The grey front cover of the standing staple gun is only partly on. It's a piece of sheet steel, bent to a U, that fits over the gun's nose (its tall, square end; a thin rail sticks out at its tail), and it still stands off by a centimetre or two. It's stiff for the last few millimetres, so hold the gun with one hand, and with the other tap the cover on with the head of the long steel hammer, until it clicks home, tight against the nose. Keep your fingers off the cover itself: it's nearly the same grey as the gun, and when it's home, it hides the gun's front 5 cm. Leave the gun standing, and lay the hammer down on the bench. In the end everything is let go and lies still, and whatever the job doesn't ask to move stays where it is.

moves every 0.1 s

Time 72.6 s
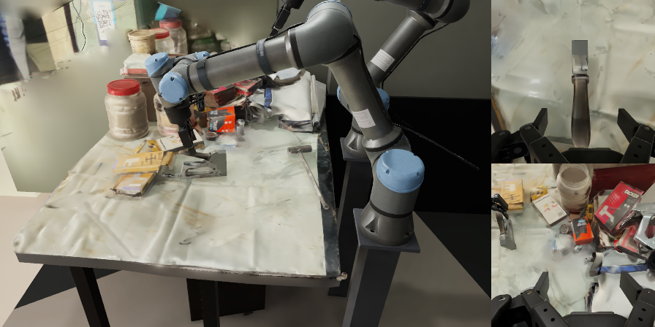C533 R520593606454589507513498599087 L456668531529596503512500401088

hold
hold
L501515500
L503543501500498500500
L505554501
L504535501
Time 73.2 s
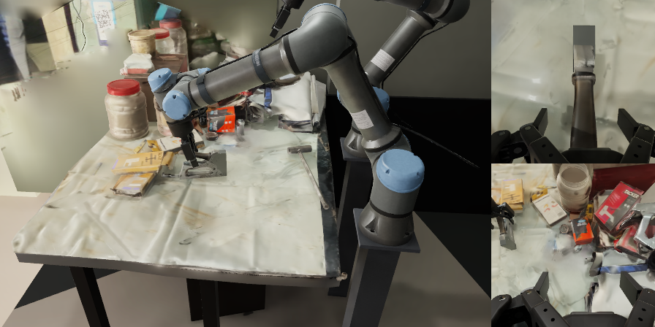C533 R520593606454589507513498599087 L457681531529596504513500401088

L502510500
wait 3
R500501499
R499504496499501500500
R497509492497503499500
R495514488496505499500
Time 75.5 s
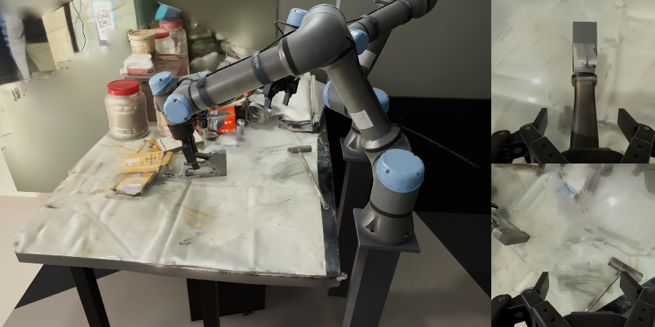C533 R524646564478597494571520567087 L457683531529596504513500401088

R523545473496518492500
R525543477498518492500
R526540480498517492500
R526538483499517493500
R526536485500516493500
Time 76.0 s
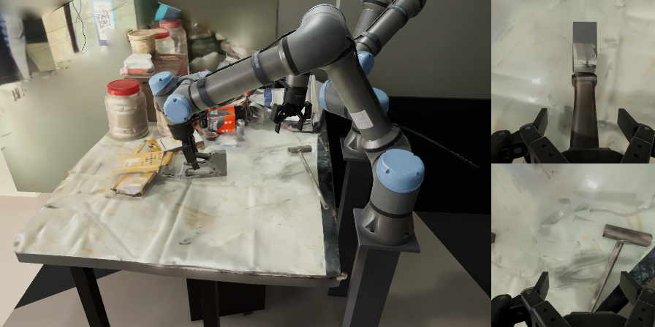C533 R536667553490599495590511541087 L457683531529596504513500401088

R526534488501516494500
R524531491501514494500
R523528494501513496500
R520524495501512496500
R519521497501511497500
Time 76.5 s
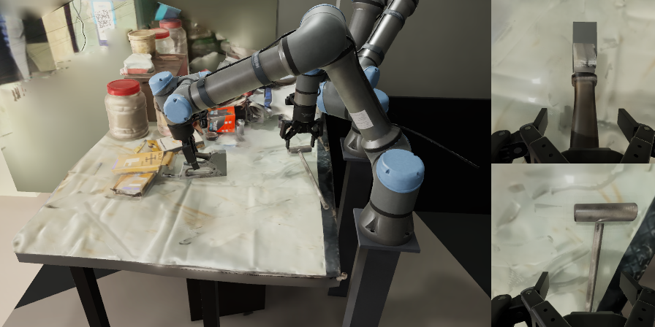C533 R546680550497600498598503521087 L457683531529596504513500401088

R515517498501509497500
R513514499501507498500
R509510499501505498500
R506506500501503499500
R502502500
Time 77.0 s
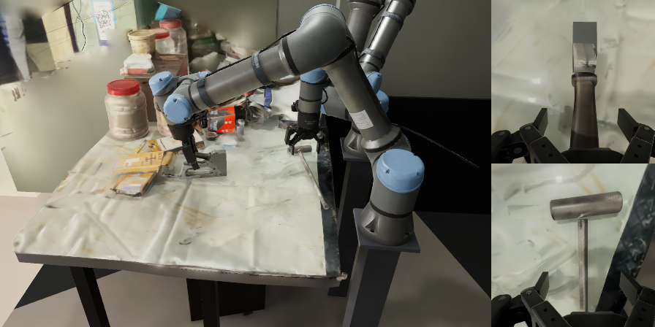C533 R551685549500600500599500512087 L457683531529596504513500401088

hold
hold
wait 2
R500509499
R500525498500498500500
R501532499
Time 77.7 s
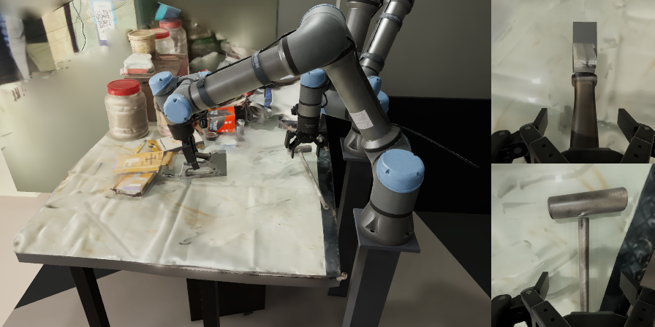C533 R551690549500600500599500513087 L457683531529596504513500401088

R502521500
R501506500
hold
hold
hold
R500499500500500500460 L500500500500500500460
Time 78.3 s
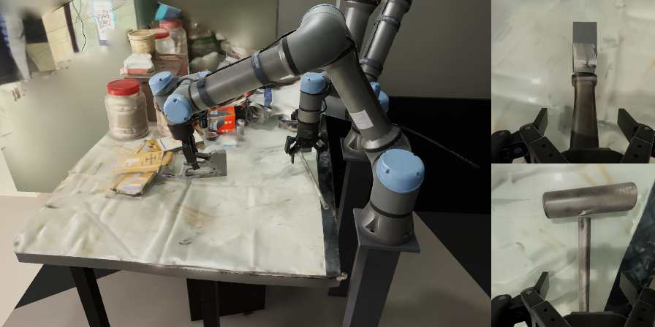C533 R551693549500600500599500514087 L457683531529596504513500401087

R500499500500500500460 L500499500500500500460
R500499500500500500460 L500499500500500500460
R500499499500500500460 L500499500500500500460
R500499500500500500460 L499500500500500500460
R500500500500500500460 L499500500500500500460
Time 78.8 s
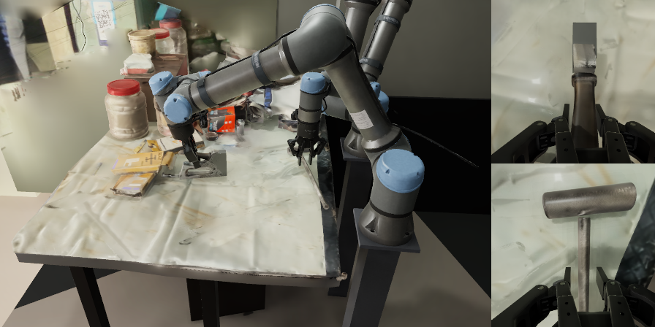C533 R551693549500600500599500514027 L457682531529596504513500401029

R500500500500500500466 L499500500500500500466
R500500500500500500480 L500501500500500500477
R500498501500500500485 L500501500500500500477
R500499500500500500485 L500501500500500500477
R500499500500500500485
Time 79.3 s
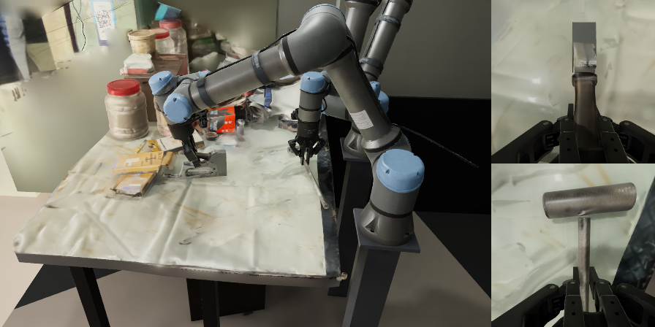C533 R551693549500600500599500513015 L457682531529596504513500401024

hold
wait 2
R500484499491500498490
R500469498483500496490
R500458498478500495490
R501459498478499495490
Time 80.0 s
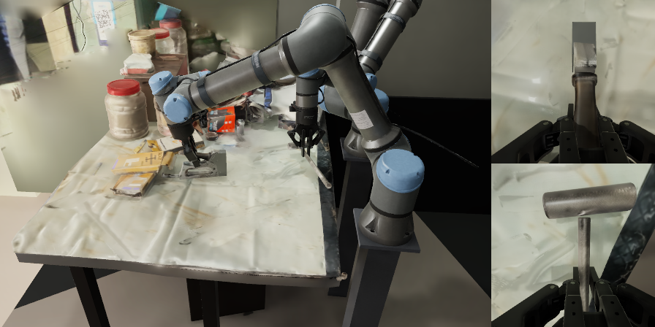C533 R552682548505598480599498514015 L457682531529596504513500401024

R500474499486500497490
R500489500494500499490
hold
hold
hold
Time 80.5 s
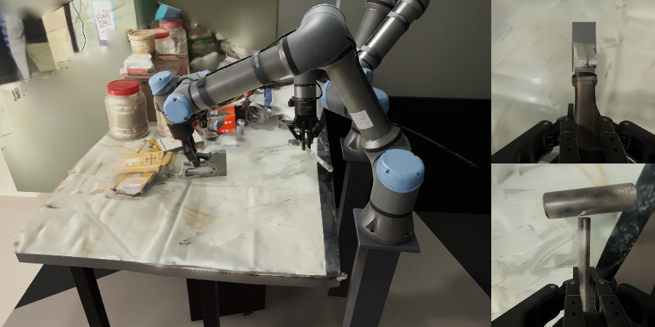C533 R551677548506596472599498514015 L457682531529596504513500401024

hold
R497498497500501499490
R485492488499504498490
R467484476498508497490
R449480465497511497490
R435481457496514496490
R424486453495516495490
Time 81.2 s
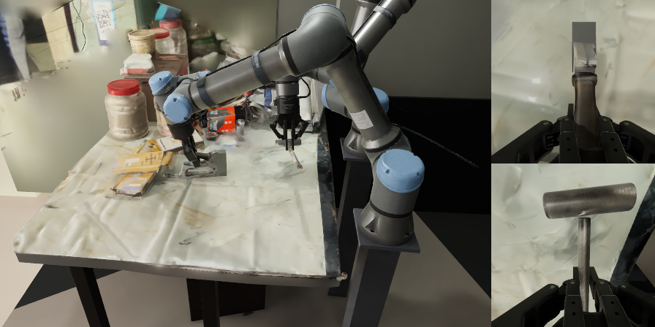C533 R532670534507594467600493499015 L457682531529596504513500401024

R417493453495517494490
R415502456496516494490
R419510462496515494490
R429515470496513495490
R444516479497510496490
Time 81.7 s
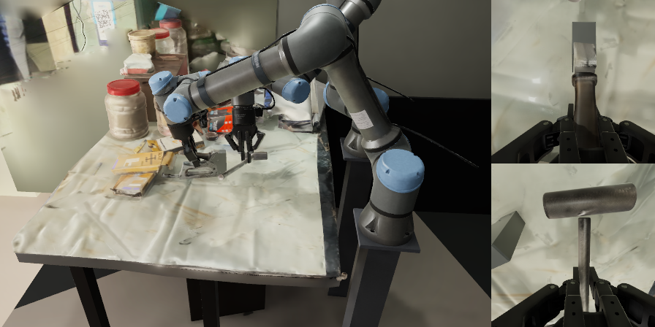C533 R496673517506591460596483476015 L457682531529596504513500401024

R465512487498506498490
R484506494499503499490
R496501499
hold
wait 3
R499500500499484508490
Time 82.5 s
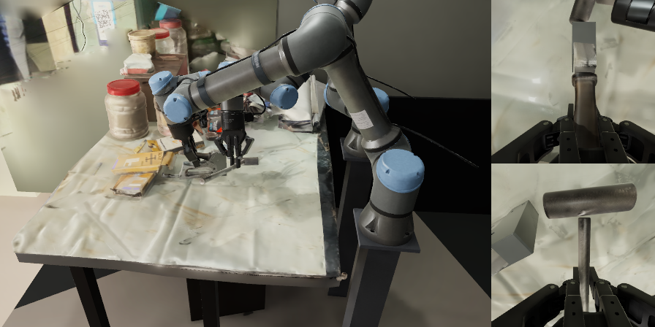C533 R490675514506591458595482474015 L457682531529596504513500401024

R500500500498467515490
R500500500499478510490
R500500500500501499490
R499500500501518492490
R500500499501517492490
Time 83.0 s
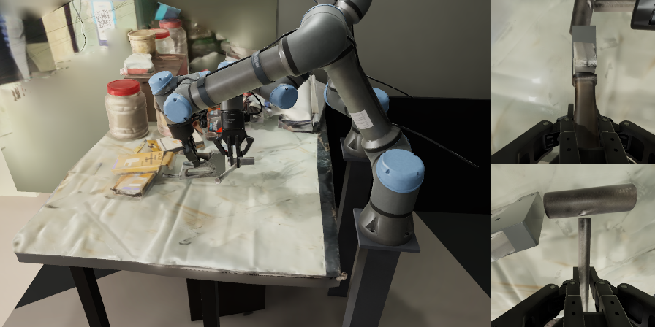C533 R490675514506591458598487485015 L457682531529596504513500401024

R500500500500498501490
R500500500499478510490
R500499500498474512490
R500498500499485507490
R499498499499494503490
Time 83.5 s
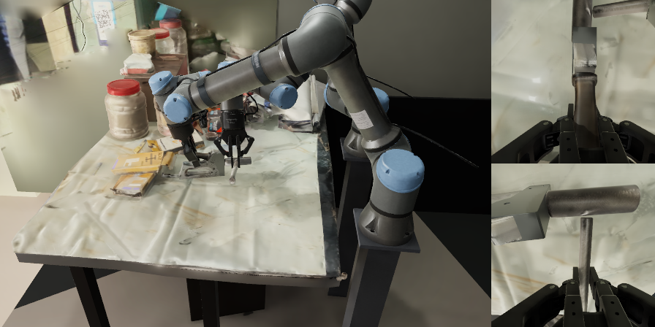C533 R490675514507591458600495506015 L456682531528596504513500401024

R499497500500495503490
R498497499500504499490
R499498500501512495490
R499499499501519492490
R500499500501519492490
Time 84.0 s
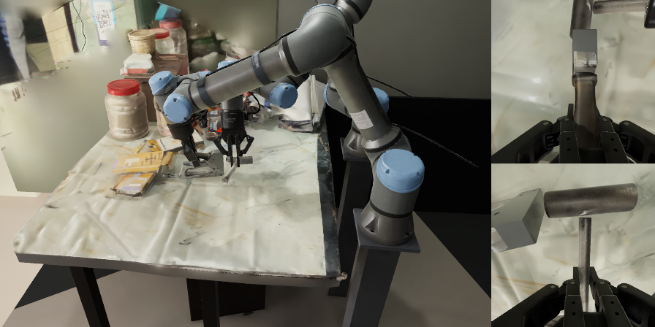C533 R490674514506591458599491496015 L456682531528596504513500401024

R500499500500499501490
R501500500499479510490
R500500500499476511490
R500500499499487506490
R500499499501517492490
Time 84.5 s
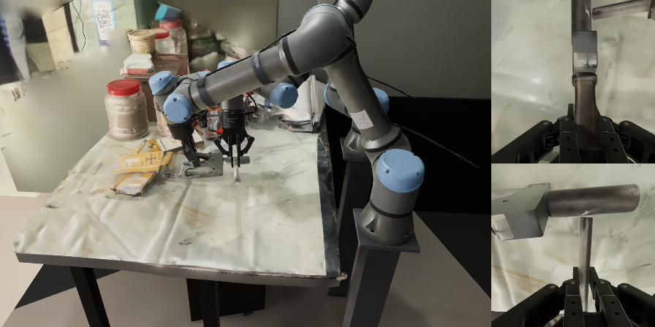C533 R490674514506591458600497508015 L456682531528596504513500401024

R499499499502538483490
R500500500502535484490
R500500500501514494490
hold
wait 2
R504505506503499501490
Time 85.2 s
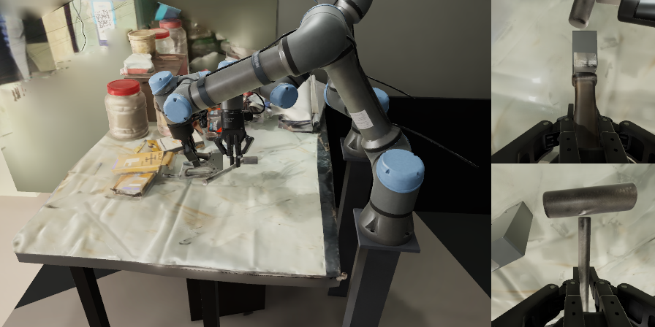C533 R490674514506591459595483476015 L456682531528596504513500401024

R512518522510498502490
R522533543518497503490
R529541560525495504490
R531538567527493505490
R527529562524493505490
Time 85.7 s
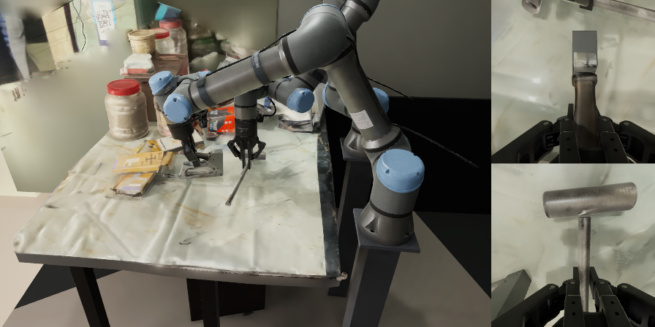C533 R499688534503599486597494478015 L456682531528596504513500401024

R518518543516495503490
R508508520508498501490
R502502505
hold
hold
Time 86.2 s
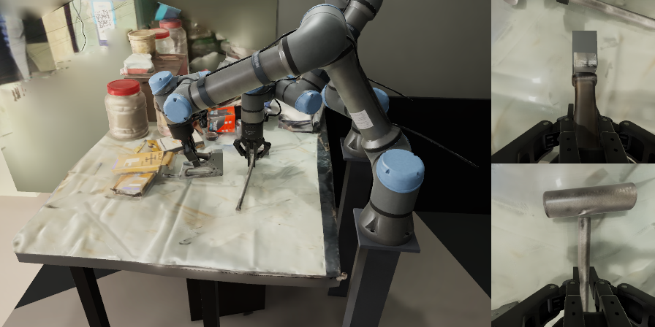C533 R504692544500600500598500482015 L456682531528596504513500401024

hold
R500499500500500500540 L501500500500500499540
R500498500500500500540 L501499500500500499540
R500493500500500500540 L499493500500500499540
R500488500500500500540 L496487499500500500540
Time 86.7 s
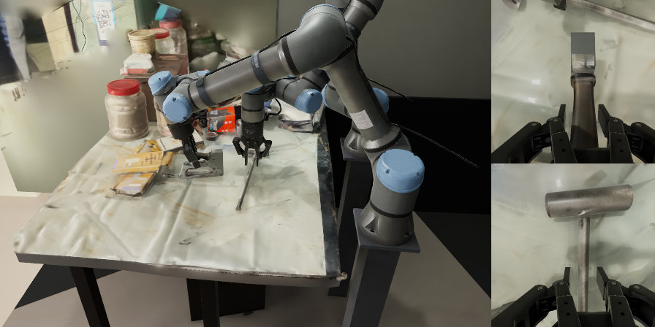C533 R504690545500600500598500482041 L457681531530595504513500401049

R500470500500500500540 L489467499500500501540
R500455500500500500540 L485450498500500501532
R499445499500500500529 L480437497500500501520
R499446499500500500517 L481438496500500500509
R500466500500500500505 L487460497
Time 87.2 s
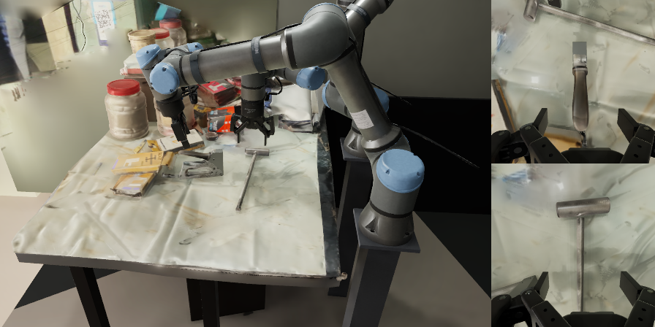C533 R504670545500600500598500482087 L450660530530595504513500401087

R500486500 L495482498
hold
hold
L499498499
L499498499
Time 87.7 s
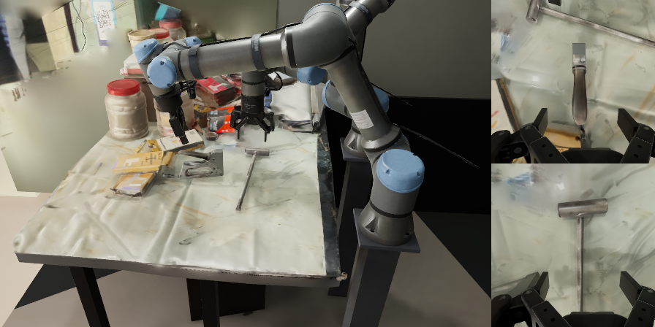C533 R503668544500600500598500482087 L450658530530595504513500401087

L499499499
hold
hold
hold
hold
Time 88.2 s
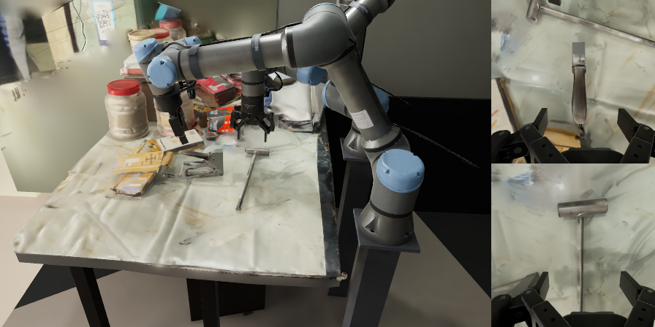C533 R504669545500600500598500482087 L450658530529595504513500401087

hold
hold
hold
hold
hold
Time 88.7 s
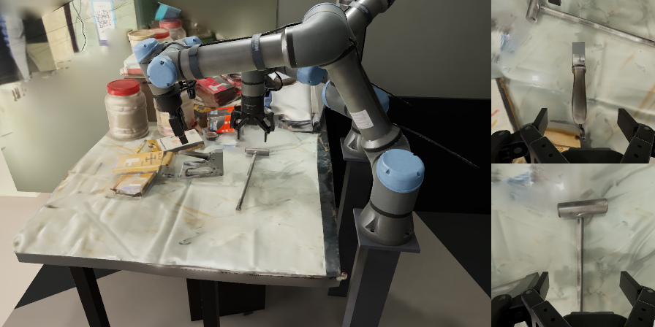C533 R504669545500600500598500482087 L450658530529596504513500401087

done
